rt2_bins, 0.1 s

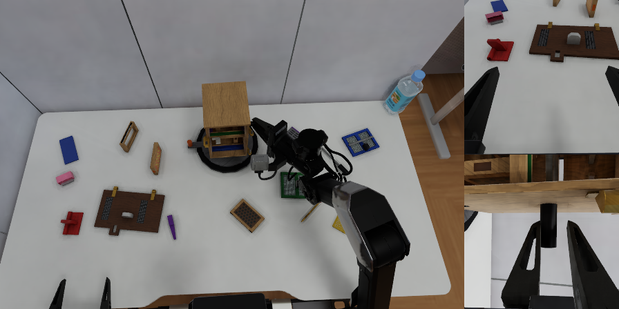R 497 -93 153, 75 65 -13, 17 1 99, 25. L 120 329 101, 99 2 -15, 1 -100 -4, 97. Camera 72 -12 879, 42 -1 -91, -5 -100 -1

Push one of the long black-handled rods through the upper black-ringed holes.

0 127 127 129 128 127 128 188 128 128 128 128 128 128 0
